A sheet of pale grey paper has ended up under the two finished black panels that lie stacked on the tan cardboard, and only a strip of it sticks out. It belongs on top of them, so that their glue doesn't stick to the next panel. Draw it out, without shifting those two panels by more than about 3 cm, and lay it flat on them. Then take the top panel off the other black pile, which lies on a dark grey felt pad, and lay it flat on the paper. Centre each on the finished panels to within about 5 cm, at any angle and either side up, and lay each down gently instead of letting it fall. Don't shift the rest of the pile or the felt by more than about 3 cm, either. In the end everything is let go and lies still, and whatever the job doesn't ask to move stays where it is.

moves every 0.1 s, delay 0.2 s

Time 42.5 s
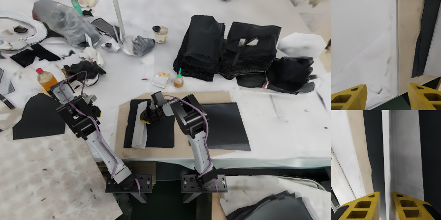C559 R469740377427569504569573494007 L413723372543590497591457500042

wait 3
R500498499
R499495499
R495484501
R492472503
R487463505
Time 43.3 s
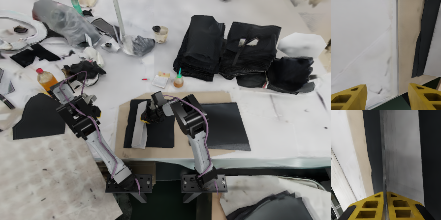C559 R470740377428569503569572494001 L413723372543590497591457500042

R483455507
R478453509503500501500
R476454511503501501500
R475461511
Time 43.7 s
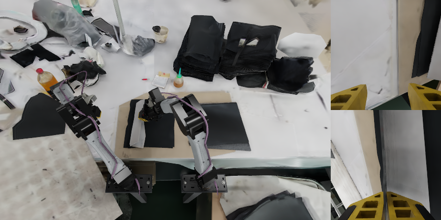C559 R465733379428570501569572493001 L413723372543590497591457500042

R478468509
R481475508
R488484505
R490489504
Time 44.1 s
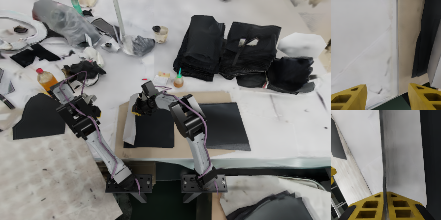C559 R458725382428569503569572495001 L413723372543590497591457500042

R491494503
R490494504
R489493504
R490493504
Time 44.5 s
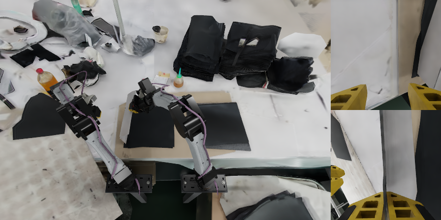C559 R455721383428569503569572494001 L413723372543590497591457500042

R490493505
R490493505
R492494504
R494496502
